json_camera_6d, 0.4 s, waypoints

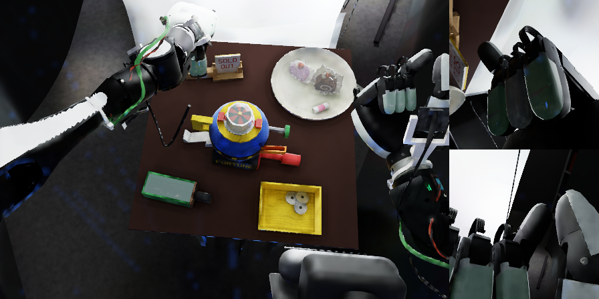R 291 -126 513, 71 -70 -2, 47 50 -73, 10, tips 46 89 66, 47 55 69, 21 76 6, 35 74 -10, 48 73 -25. L -52 -196 808, 43 36 83, 12 -93 34, 36, tips 31 -101 74, 31 -38 76, 20 -73 13, 36 -71 1, 49 -73 -16. Camera 767, 0 -35 -94
{"right": {"position": [0.291, -0.126, 0.513], "rotation": [-0.523, -0.506, -0.686, 0.473, 0.497, -0.727], "gripper": 0.010, "thumb": [0.046, 0.089, 0.066], "index": [0.047, 0.055, 0.069], "middle": [0.021, 0.076, 0.006], "ring": [0.035, 0.074, -0.010], "little": [0.048, 0.073, -0.025]}, "left": {"position": [-0.052, -0.196, 0.808], "rotation": [-0.896, 0.050, 0.442, 0.116, -0.933, 0.340], "gripper": 0.036, "thumb": [0.031, -0.101, 0.074], "index": [0.031, -0.038, 0.076], "middle": [0.020, -0.073, 0.013], "ring": [0.036, -0.071, 0.001], "little": [0.049, -0.073, -0.016]}}

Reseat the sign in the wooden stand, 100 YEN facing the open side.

{"right": {"position": [0.272, -0.141, 0.523], "rotation": [-0.822, -0.266, -0.504, 0.356, 0.452, -0.818], "gripper": 0.018, "thumb": [0.046, 0.090, 0.066], "index": [0.047, 0.054, 0.069], "middle": [0.021, 0.076, 0.006], "ring": [0.035, 0.074, -0.010], "little": [0.048, 0.073, -0.025]}, "left": {"position": [-0.091, -0.191, 0.850], "rotation": [-0.860, 0.248, 0.446, -0.086, -0.932, 0.352], "gripper": 0.042, "thumb": [0.031, -0.100, 0.073], "index": [0.031, -0.039, 0.076], "middle": [0.020, -0.073, 0.013], "ring": [0.036, -0.071, 0.001], "little": [0.049, -0.073, -0.016]}}
